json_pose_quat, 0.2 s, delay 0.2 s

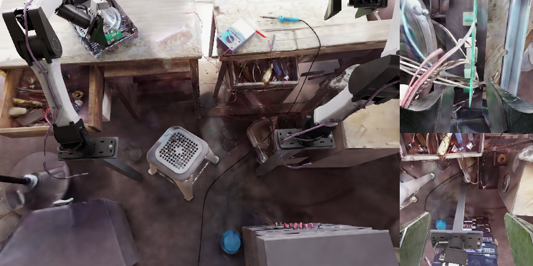R 281 -441 310, 47 2 -88, 3 -100 -1, 87. L 457 370 45, 9 -60 -80, -77 -54 32, 36. Camera -248 -8 826, 33 -1 -94, -5 -100 -1
{"right": {"position": [0.281, -0.441, 0.310], "rotation": [0.009, -0.971, -0.011, -0.240], "gripper": 0.087}, "left": {"position": [0.457, 0.370, 0.045], "rotation": [0.266, 0.861, -0.396, 0.173], "gripper": 0.036}}

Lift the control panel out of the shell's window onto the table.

{"left": {"position": [0.470, 0.360, 0.054], "rotation": [0.296, 0.844, -0.391, 0.219]}}
